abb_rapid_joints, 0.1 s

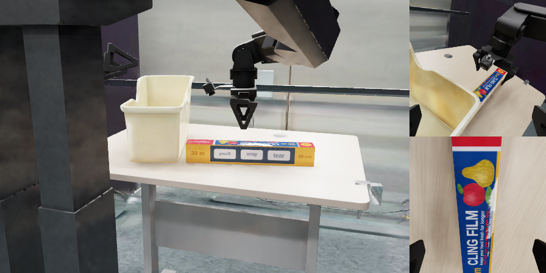R joints -72 8 73 -37 -46 74 69, 561 -79 115, 1 -3 -100, 97 23 1, 99. L joints 9 -27 3 111 64 -23 -49, 423 185 260, 67 -73 -14, -69 -67 26, 100. Camera -462 -315 342, 92 31 -25, 32 -95 0
T_ROB_R: MoveAbsJ [-72.2,7.6,72.9,-37.1,-46.0,74.3,69.2], vmax, fine, tool0;
T_ROB_R: g_MoveTo 99.1;
T_ROB_L: MoveAbsJ [8.7,-27.0,2.8,111.3,64.0,-23.4,-49.2], vmax, fine, tool0;
T_ROB_L: g_MoveTo 99.7;

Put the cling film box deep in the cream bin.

T_ROB_R: MoveAbsJ [-71.4,6.7,73.0,-35.2,-41.3,74.6,64.9], vmax, fine, tool0;
T_ROB_R: g_MoveTo 98.3;
T_ROB_L: g_MoveTo 99.4;
